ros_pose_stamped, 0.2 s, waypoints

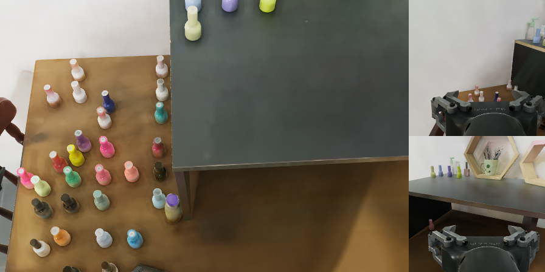R 297 -469 299, 89 36 -28, 38 -93 1, 102. L 424 347 294, 92 -24 -30, -26 -97 0, 102. Camera 92 -15 986, 46 -2 -89, -5 -100 0
right_pose: {position: {x: 0.2970, y: -0.4693, z: 0.2988}, orientation: {x: -0.785, y: -0.157, z: -0.589, w: 0.110}}
right_gripper: {position: 0.1018}
left_pose: {position: {x: 0.4237, y: 0.3475, z: 0.2941}, orientation: {x: 0.798, y: -0.105, z: 0.588, w: 0.076}}
left_gripper: {position: 0.1018}

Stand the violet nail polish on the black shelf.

left_pose: {position: {x: 0.4256, y: 0.3454, z: 0.2901}, orientation: {x: 0.798, y: -0.105, z: 0.588, w: 0.076}}
left_gripper: {position: 0.0613}
